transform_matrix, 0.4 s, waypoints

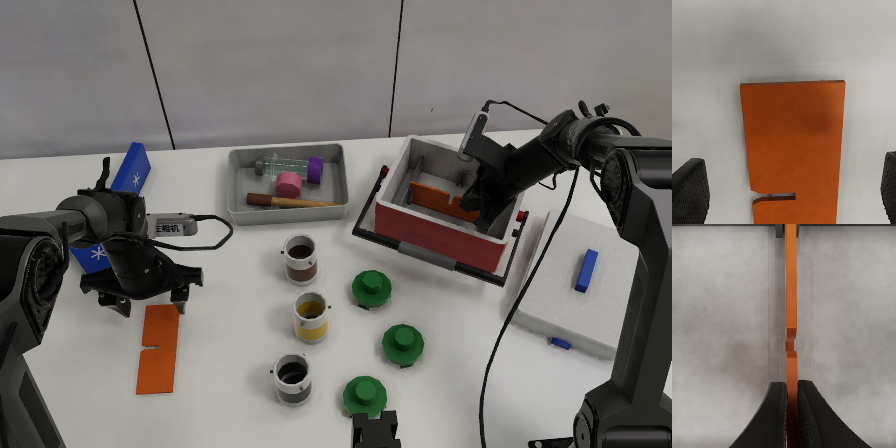R 435 -250 53, 24 43 -87, 87 -49 0, 4. L 298 248 49, -1 0 -100, -4 -100 0, 72. Camera -211 34 919, 58 -6 -81, -10 -99 0
right matrix: 0.425 0.873 0.241 0.435 0.760 -0.488 0.428 -0.250 0.492 0.001 -0.871 0.053; gripper: 0.004
left matrix: 0.999 -0.039 -0.013 0.298 -0.039 -0.999 -0.004 0.248 -0.013 0.005 -1.000 0.049; gripper: 0.072

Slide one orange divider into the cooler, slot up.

right gripper: 0.000
left matrix: 0.999 -0.039 -0.007 0.300 -0.039 -0.999 -0.004 0.247 -0.007 0.005 -1.000 0.025; gripper: 0.073
